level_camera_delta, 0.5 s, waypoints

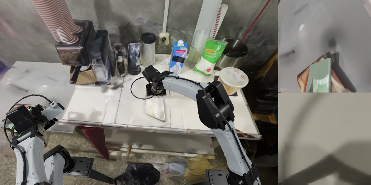R 68 705 507, -1 91 42, 100 0 2, 63. L -476 601 328, -32 58 75, 53 77 -36, 62. Camera 868, -3 81 58, 100 4 0

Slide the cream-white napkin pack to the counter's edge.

R503510451496514499499 L559487506497513501501
